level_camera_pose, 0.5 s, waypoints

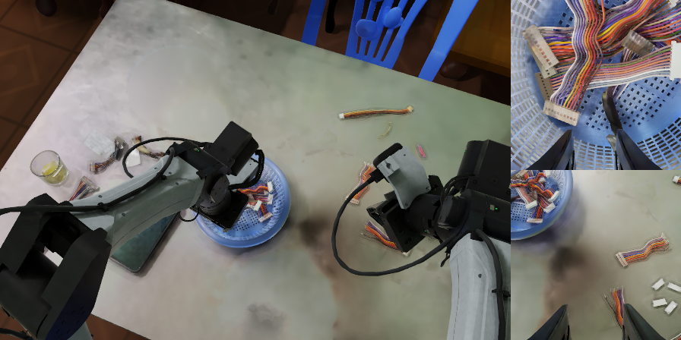R 198 685 253, -36 82 44, 79 2 61, 36. L -63 828 296, 7 99 11, 85 0 -52, 28. Camera 872, 0 91 42, 100 0 0
R549671313464582544579502561036 L484707324507599511585500448028

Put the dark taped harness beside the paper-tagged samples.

L486706322507598521595500468027
